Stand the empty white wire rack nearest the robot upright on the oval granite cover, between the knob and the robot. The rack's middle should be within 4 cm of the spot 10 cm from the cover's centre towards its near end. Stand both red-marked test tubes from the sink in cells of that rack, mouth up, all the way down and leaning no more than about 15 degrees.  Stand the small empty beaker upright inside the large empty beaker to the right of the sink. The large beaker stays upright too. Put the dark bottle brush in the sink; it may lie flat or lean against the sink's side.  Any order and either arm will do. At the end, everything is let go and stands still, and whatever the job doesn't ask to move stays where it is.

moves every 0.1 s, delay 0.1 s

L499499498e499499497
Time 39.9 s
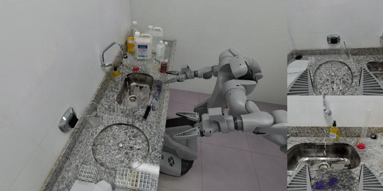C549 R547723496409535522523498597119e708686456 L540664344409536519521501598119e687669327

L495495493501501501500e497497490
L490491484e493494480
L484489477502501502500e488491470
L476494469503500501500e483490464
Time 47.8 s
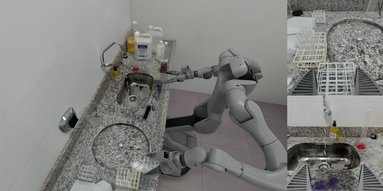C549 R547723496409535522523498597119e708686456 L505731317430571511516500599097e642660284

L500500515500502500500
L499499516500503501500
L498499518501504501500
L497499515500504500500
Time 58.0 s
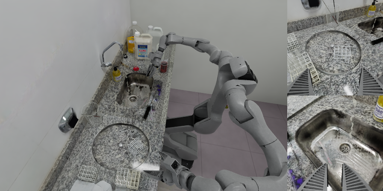C549 R513733510461580455445519581033e623678534 L513712315443564551567500575118e645658284

R494482513501497497495
R495483511501497498500
R497489509501497499500
R496490507501497500500e493485503
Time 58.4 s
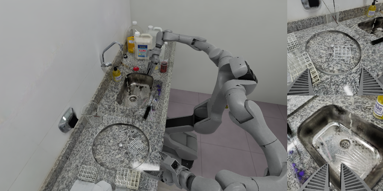C549 R513730515469583454442522579027e615674534 L513712315443564551567500575118e645658284

R499494507501498499500e495485504
R495487511502499500500
R497490508502498500500
R498493505501497500500
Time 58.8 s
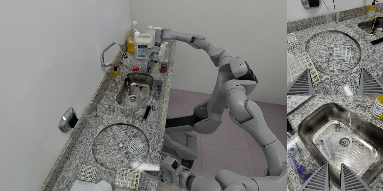C549 R513729517473585455441522577027e613670535 L513712315443564551567500575118e645658284

R499492507501498500500
R497488508501498501500
R498489507501498500500
R497488508502498500500
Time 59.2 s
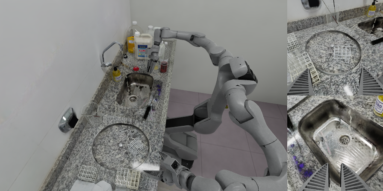C549 R514729519476586455439523576027e612666536 L513712315443564551567500575118e645658284

R495485509502498502500
R496486508501498502500
R499490508502498500500
R497487509502497501500
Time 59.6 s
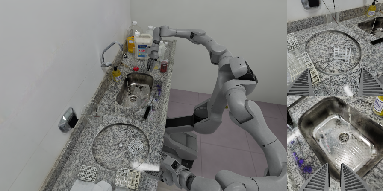C549 R515728522478587456437522575027e611661537 L513712315443564551567500575118e645658284

R495485509502497502500
R495484511502497502500
R497485511503496502500
R495481514504496503500
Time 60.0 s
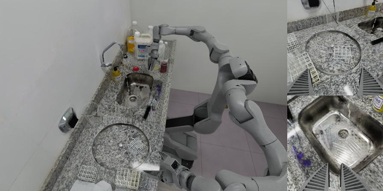C549 R517726527482589459435520573027e610654537 L513712315443564551567500575118e645658284

R497483515504495502500
R497482518504495502500
R494476524506494505500
R496476526507493505500
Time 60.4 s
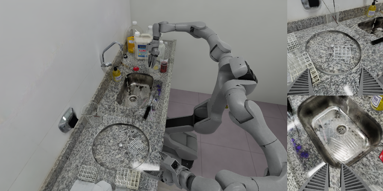C549 R518724534484592463430516570027e610646537 L513712315443564551567500575118e645658284

R498483518505495503500
R495482514504495504500
R499488514504495503500
R500489514504496503500
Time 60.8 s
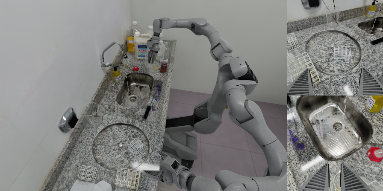C549 R518719543483594469425508566027e611639537 L513712315443564551567500575118e645658284

R500491512504497502500
R501494511503497501500
R501495509502497501500
R499494505502498502500
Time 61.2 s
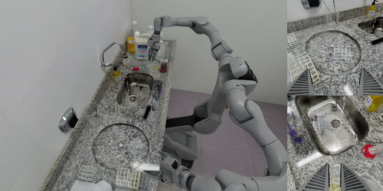C549 R519717548483595473422504563027e612637537 L513712315443564551567500575118e645658284

R499495504
R500497506502499501500e501490499
R501497507e500489499
R495490506502498502500
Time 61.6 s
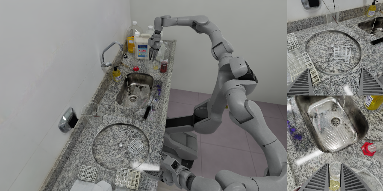C549 R520717549483595474422503562027e613635537 L513712315443564551567500575118e645658284

R497494503
hold
hold
hold
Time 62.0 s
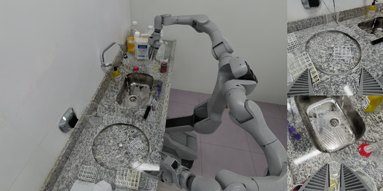C549 R519714551481595475421500561027e612633537 L513712315443564551567500575118e645658284

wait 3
R500501500502493500500
R499502500504487500500
R497503500504485499500
R497503500504486499500
R495501500505484499500
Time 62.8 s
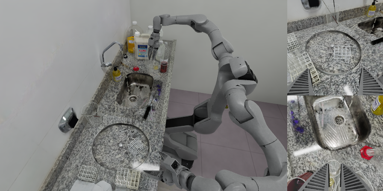C549 R519715551486596477412498547027e609632536 L513712315443564551567500575118e645658284

R496502499504483499500
R495500499505482500500
R495501499505482500500
R497504500505482499500
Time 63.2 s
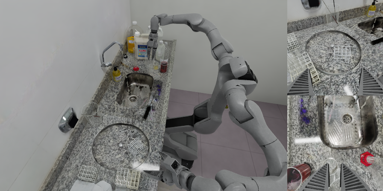C549 R518716551491598480404497527027e603629533 L513712315443564551567500575118e645658284

R496504499506481499500
R496507498506481499500
R497510500505481499500
R496517499505482499500
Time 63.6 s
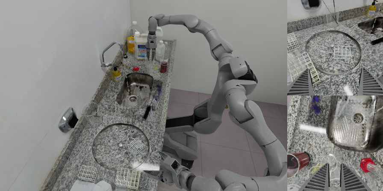C549 R518718551498599487400497498027e596629530 L513712315443564551567500575118e645658284

R498525499505482499500
R497528498503486499500
R498526498502490500500
R499524499502492500500
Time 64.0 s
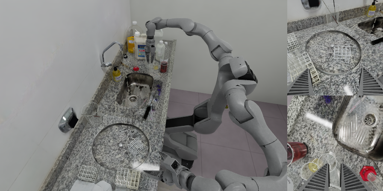C549 R517727552501600493403499476027e592633529 L513712315443564551567500575118e645658284

R499514498501495500500
R499512498
R499512499
R500512499500499500500
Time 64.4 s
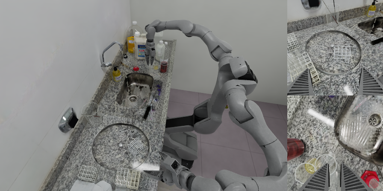C549 R517732551501600495405500470027e591635528 L513712315443564551567500575118e645658284

R499509500
R499507499
R498507499
R499507499
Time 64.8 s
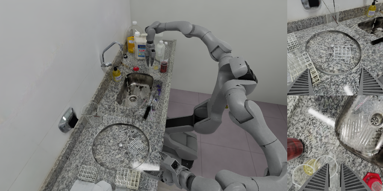C549 R517736551501600495405500469027e590637528 L513712315443564551567500575118e645658284

R499507499
R498507499
R499507500
R499504500500500500495
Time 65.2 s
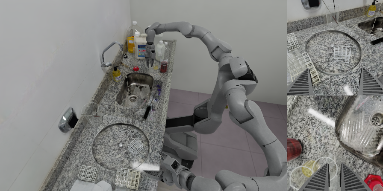C549 R517738551502600495405500469027e590637528 L513712315443564551567500575118e645658284

R498501500500500500495
R498500499500500500492
R498501498500500500492
R498501497500500500492
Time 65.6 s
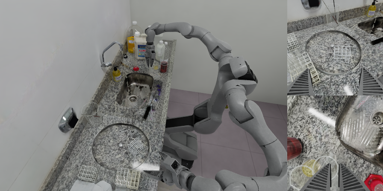C549 R517738552502600496405501469016e590638528 L513712315443564551567500575118e645658284

R498500498500501501495
R498500500500501501495
R500499503500500500495e500505501
Re499505500
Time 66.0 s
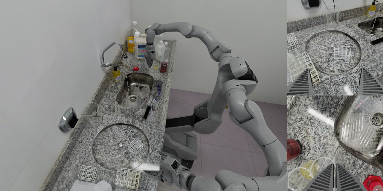C549 R516738551501600495405500469004e590638528 L513712315443564551567500575118e645658284

R503503501
hold
R499499498500500500506
R499499498
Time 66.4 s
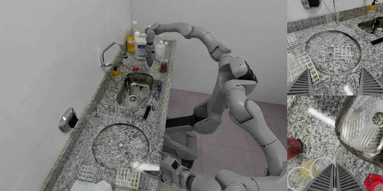C549 R517739552502600495405500469003e590639528 L513712315443564551567500575118e645658284

hold
hold
hold
hold
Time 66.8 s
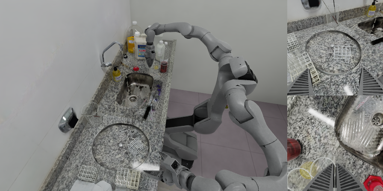C549 R517739551502600495405500469003e590638528 L513712315443564551567500575118e645658284

hold
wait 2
R500483500500501501500
R500467499499503502500
R500464500499508504500
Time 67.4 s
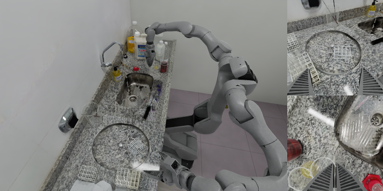C549 R517735551501600495405500470003e592636529 L513712315443564551567500575118e645658284

R499469499499513506500
R497471498499515508500
R496471498498516509500e538483512
R497472498498516509500e539492512
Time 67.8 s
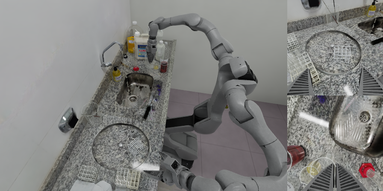C549 R517724551493600495401492487003e602625532 L513712315443564551567500575118e645658284

R500475498497517509500
R499476498498516508500
R498475498499515508500
R497475498499515508500e530506506
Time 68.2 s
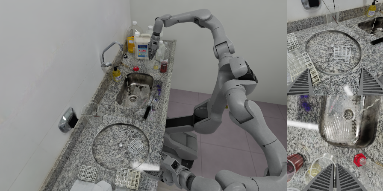C549 R517715550481598496402482510003e616622535 L513712315443564551567500575118e645658284

R497476498498515508500e528513506
R500479499497515508500
R500479501498515508500
R496475509498516509500
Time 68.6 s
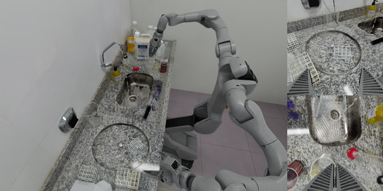C549 R517707550472596498408474528003e625624537 L513712315443564551567500575118e645658284

R496474515498516509500
R495483524499511506500e506512502
R495491528499506503500e497510501
R499502528498504501500
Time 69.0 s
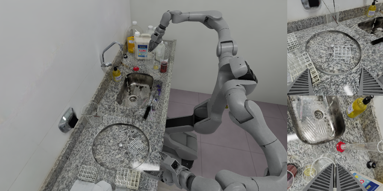C549 R515697557462592504419464546003e631627538 L513712315443564551567500575118e645658284

R500503518
R499502513
R499503511
R499504510
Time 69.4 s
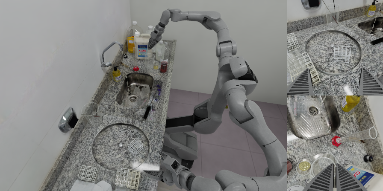C549 R514697567461592504421464550003e629628538 L513712315442564551567500575118e645658284

R499503508
R499502506
R500502503
R500502502
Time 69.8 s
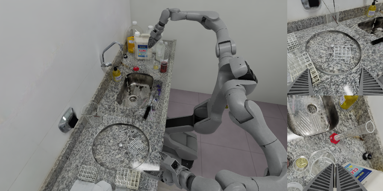C549 R514698571461592504421464550003e627628538 L513712315442564551567500575118e645658284

R499502502
R499502503
R499502503
hold
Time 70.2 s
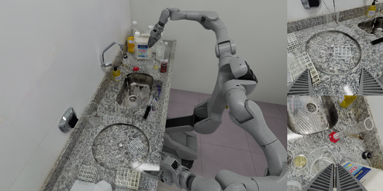C549 R513698573461592504421464550003e626628538 L513712315442564551567500575118e645658284

R500502498
R500501496
R500501496
R500501498
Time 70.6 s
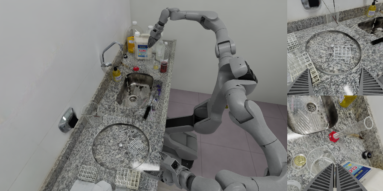C549 R513698574461592504421464550003e625628538 L513712315442564551567500575118e645658284

hold
hold
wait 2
R500515500
R500530501500501499500
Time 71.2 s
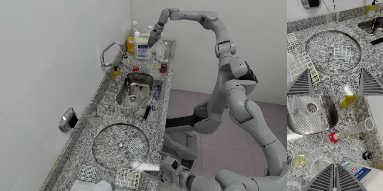C549 R513699573461592504421464549003e625628538 L513712315442564551567500575118e645658284

R501526501
R501527501499501498500
R499533501498501498500
R499526501
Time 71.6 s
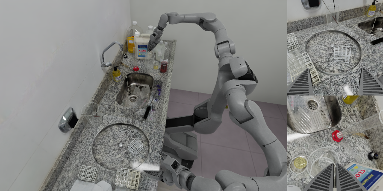C549 R513710573463593503420466550003e624631538 L513712315442564551567500575118e645658284

R500527502499499497500
R498530502498499496500
R500524502499500497500
R501523501500500497500
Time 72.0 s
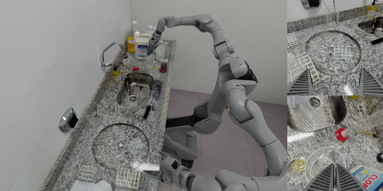C549 R513720574466594500419471551003e620633538 L513712315442564551567500575118e645658284

R498521500
R499519500500500499500
R499515499
R498512500499500499500
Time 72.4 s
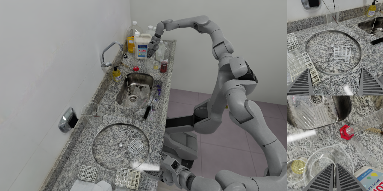C549 R513727573469595500418473551003e617635538 L513712315442564551567500575118e645658284

R498511499
R500510500
R499507500
R497505500
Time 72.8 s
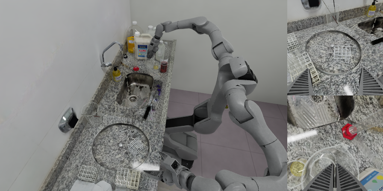C549 R513732573470595498418475551003e615637538 L513712315442564551567500575118e645658284

R496504500
R496505500
R497505500
R498503500
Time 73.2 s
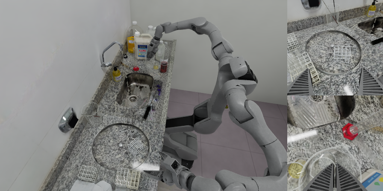C549 R513734573470595498418475551003e615637538 L513712315442564551567500575118e645658284

R498500500
R498500500
R498500500
R498500500
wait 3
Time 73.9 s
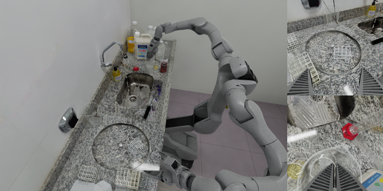C549 R512735573469595499418474551003e614637538 L513712315442564551567500575118e645658284

R499500500500500499514
R500500500500500499508
hold
hold
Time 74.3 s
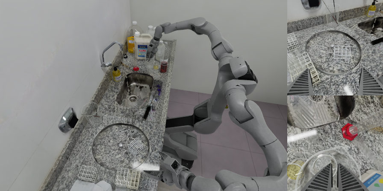C549 R512735573470595499418475551012e614637538 L513712315442564551567500575118e645658284

hold
hold
R503490501
R506481501
R506470498499500502500
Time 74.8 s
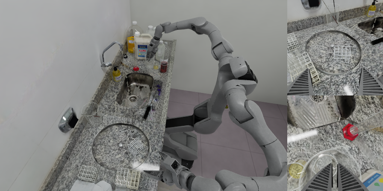C549 R513733572470596498417475551011e615637538 L513712315442564551567500575118e645658284

R505464494498500503500
R503457489497500504500
R502454485497500505500
R499470491498500504500
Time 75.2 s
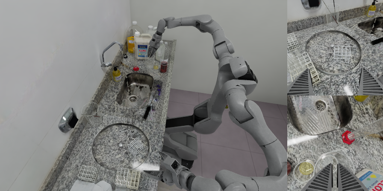C549 R515719568467594495418474551011e621634538 L513712315442564551567500575118e645658284

R498487498
R500498501
hold
hold
